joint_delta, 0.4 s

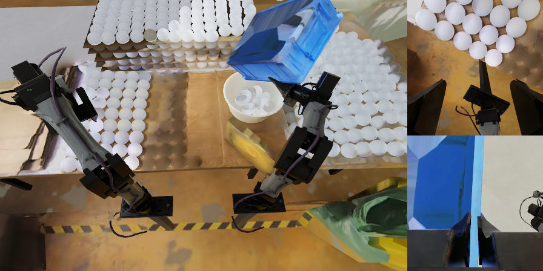R joints -33 90 70 -14 -77 118, 386 -271 330, 68 72 -13, -68 56 -48, 7. L joints 41 86 110 -87 5 11, 215 405 312, 40 22 -89, 49 -87 0, 87. Camera -180 11 911, 49 -2 -87, -4 -100 1

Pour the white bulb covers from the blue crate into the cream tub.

R499501495484469448493
